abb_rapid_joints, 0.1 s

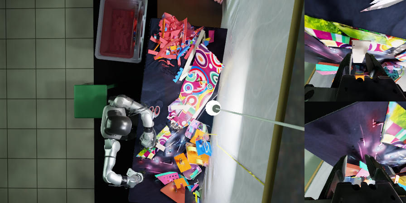R joints -51 -107 62 2 -60 -47 9, 217 -352 94, 25 -7 -97, 27 96 0, 42. L joints -105 0 -97 27 29 -17 -59, 269 -128 61, 37 -15 -92, 39 92 1, 31. Camera 258 211 2006, -3 -2 -100, 99 16 -3
T_ROB_R: MoveAbsJ [-51.2,-106.5,61.8,2.1,-60.1,-47.2,9.5], vmax, fine, tool0;
T_ROB_R: g_MoveTo 41.9;
T_ROB_L: MoveAbsJ [-104.7,0.3,-97.0,26.6,28.7,-17.5,-59.5], vmax, fine, tool0;
T_ROB_L: g_MoveTo 31.1;

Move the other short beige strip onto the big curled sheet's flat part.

T_ROB_R: g_MoveTo 42.3;
T_ROB_L: MoveAbsJ [-102.6,16.1,-97.1,12.1,29.3,-10.8,-61.8], vmax, fine, tool0;
T_ROB_L: g_MoveTo 21.2;
